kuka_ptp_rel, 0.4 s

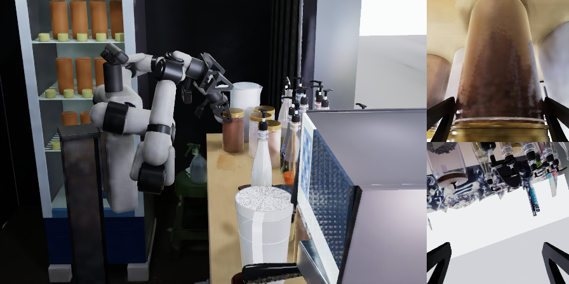R joints 14 68 111 -140 26 -48 -92, 279 -244 419, 93 3 -38, 9 95 30, 89. L joints 42 126 78 -116 -45 -52 -19, 487 211 145, 54 -19 -82, 35 94 1, 87. Camera -304 -1635 767, 34 87 -34, 93 -36 0

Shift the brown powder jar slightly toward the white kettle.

L: PTP_REL {A1 -2.35, A2 0.13, A3 0.21, A4 0.95, A5 2.06, A6 -2.48, A7 -0.36}
L: GRIP(60.4)
